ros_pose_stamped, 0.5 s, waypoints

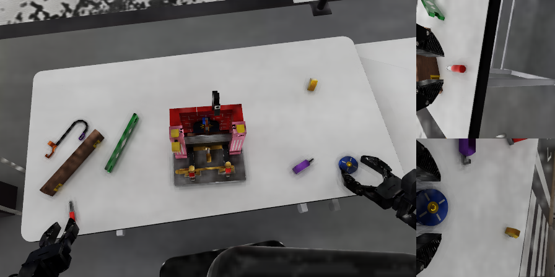R 303 -438 25, 81 31 -49, 37 -93 2, 73. L 283 443 63, 71 3 -70, -11 99 -6, 33. Camera 141 58 925, 35 -7 -93, -19 -98 0
right_pose: {position: {x: 0.3034, y: -0.4377, z: 0.0253}, orientation: {x: -0.848, y: -0.165, z: -0.496, w: 0.086}}
right_gripper: {position: 0.0732}
left_pose: {position: {x: 0.2831, y: 0.4431, z: 0.0626}, orientation: {x: -0.063, y: 0.921, z: -0.008, w: 0.385}}
left_gripper: {position: 0.0331}

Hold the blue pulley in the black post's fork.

right_pose: {position: {x: 0.3091, y: -0.4354, z: 0.0175}, orientation: {x: -0.848, y: -0.166, z: -0.496, w: 0.085}}
right_gripper: {position: 0.0331}
left_pose: {position: {x: 0.2831, y: 0.4430, z: 0.0626}, orientation: {x: -0.063, y: 0.921, z: -0.007, w: 0.385}}
left_gripper: {position: 0.0326}
